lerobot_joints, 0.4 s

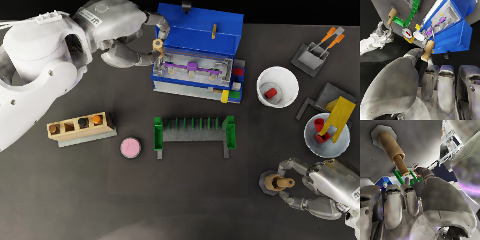R joints 68 -89 -18 115 -86 -18 18, 296 -207 124, -3 67 -75, -100 -3 1, 31, tips -54 -66 200, -50 -105 199, -29 -70 100, -9 -76 95, 9 -85 85. L joints 89 -47 -2 85 -78 13 4, 538 63 265, -5 -53 -84, 97 -24 10, 17, tips -43 84 191, -42 108 192, -23 78 97, -4 79 90, 17 85 83. Camera 302 11 866, 16 1 -99, 4 -100 -1
{"right_j1.pos": 67.8, "right_j2.pos": -88.7, "right_j3.pos": -17.6, "right_j4.pos": 115.4, "right_j5.pos": -86.1, "right_j6.pos": -18.1, "right_j7.pos": 17.9, "right_grip.pos": 34, "right_thumb_x.pos": -53.9, "right_thumb_y.pos": -66.2, "right_thumb_z.pos": 200.0, "right_index_x.pos": -50.2, "right_index_y.pos": -105.1, "right_index_z.pos": 199.3, "right_middle_x.pos": -29.2, "right_middle_y.pos": -70.4, "right_middle_z.pos": 100.1, "right_ring_x.pos": -9.1, "right_ring_y.pos": -75.5, "right_ring_z.pos": 95.1, "right_little_x.pos": 8.5, "right_little_y.pos": -84.8, "right_little_z.pos": 84.6, "left_j1.pos": 88.8, "left_j2.pos": -46.9, "left_j3.pos": -2.2, "left_j4.pos": 84.9, "left_j5.pos": -78.0, "left_j6.pos": 12.5, "left_j7.pos": 4.2, "left_grip.pos": 17, "left_thumb_x.pos": -43.5, "left_thumb_y.pos": 83.8, "left_thumb_z.pos": 191.4, "left_index_x.pos": -41.8, "left_index_y.pos": 108.2, "left_index_z.pos": 191.6, "left_middle_x.pos": -23.4, "left_middle_y.pos": 77.6, "left_middle_z.pos": 97.3, "left_ring_x.pos": -3.7, "left_ring_y.pos": 78.9, "left_ring_z.pos": 90.5, "left_little_x.pos": 16.5, "left_little_y.pos": 85.3, "left_little_z.pos": 83.3}

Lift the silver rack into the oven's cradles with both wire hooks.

{"right_j1.pos": 68.3, "right_j2.pos": -90.0, "right_j3.pos": -17.1, "right_j4.pos": 116.5, "right_j5.pos": -86.0, "right_j6.pos": -16.9, "right_j7.pos": 17.8, "right_grip.pos": 36, "right_thumb_x.pos": -53.8, "right_thumb_y.pos": -66.5, "right_thumb_z.pos": 199.9, "right_index_x.pos": -50.1, "right_index_y.pos": -104.8, "right_index_z.pos": 199.2, "right_middle_x.pos": -29.2, "right_middle_y.pos": -70.4, "right_middle_z.pos": 100.1, "right_ring_x.pos": -9.1, "right_ring_y.pos": -75.5, "right_ring_z.pos": 95.1, "right_little_x.pos": 8.5, "right_little_y.pos": -84.8, "right_little_z.pos": 84.6, "left_j1.pos": 88.8, "left_j2.pos": -46.9, "left_j3.pos": -2.2, "left_j4.pos": 84.9, "left_j5.pos": -78.0, "left_j6.pos": 12.5, "left_j7.pos": 4.2, "left_grip.pos": 0, "left_thumb_x.pos": -43.5, "left_thumb_y.pos": 83.7, "left_thumb_z.pos": 191.5, "left_index_x.pos": -41.8, "left_index_y.pos": 108.0, "left_index_z.pos": 191.5, "left_middle_x.pos": -23.5, "left_middle_y.pos": 77.7, "left_middle_z.pos": 97.2, "left_ring_x.pos": -3.6, "left_ring_y.pos": 78.7, "left_ring_z.pos": 90.6, "left_little_x.pos": 16.5, "left_little_y.pos": 85.4, "left_little_z.pos": 83.3}
